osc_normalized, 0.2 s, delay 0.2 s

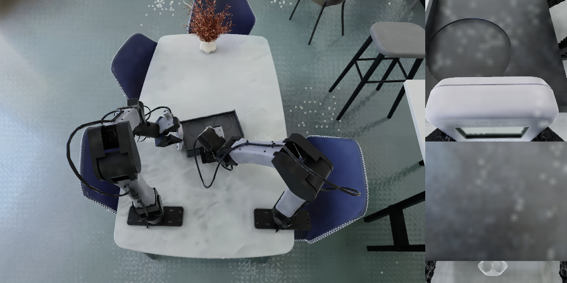R 261 14 36, 53 13 -84, 26 -96 2, 91. L 298 167 87, 20 -75 -63, -97 -25 -1, 50. Camera -180 6 871, 50 3 -87, 3 -100 -1

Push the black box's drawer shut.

[-0.024, -0.011, 0.008, 0.000, 0.000, 0.000, -0.95, 0.004, -0.011, -0.003, 0.000, 0.000, 0.000, -0.57]
